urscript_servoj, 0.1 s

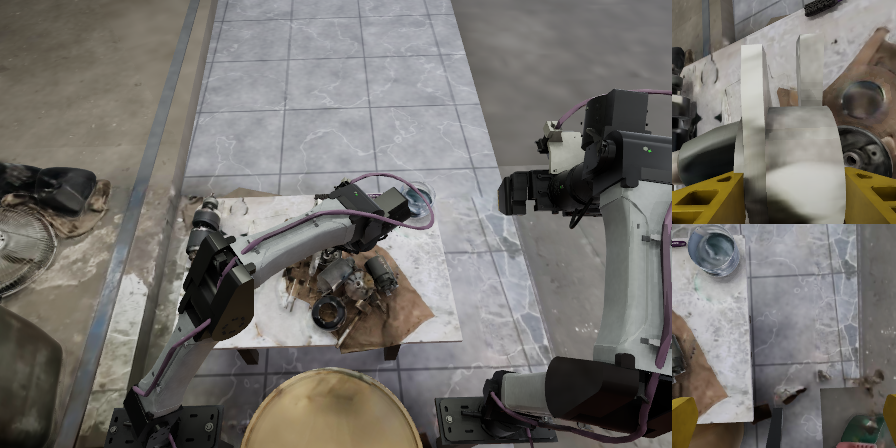R joints -14 78 98 -82 -6 -11, 279 -362 313, 47 -2 -88, -3 -100 0, 94. L joints -54 133 121 -76 -44 -41, 360 0 131, 58 37 -73, -6 -87 -49, 44. Camera -122 -24 846, 57 0 -82, -3 -100 -2
servoj([-0.2393, 1.3603, 1.7062, -1.4378, -0.0988, -0.1905]) # right
rq_move(0) # right
servoj([-0.9481, 2.3273, 2.1176, -1.3180, -0.7597, -0.7125]) # left
rq_move(136) # left

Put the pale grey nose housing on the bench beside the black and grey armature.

servoj([-0.9436, 2.2926, 2.1082, -1.3222, -0.7924, -0.6916]) # left
rq_move(255) # left
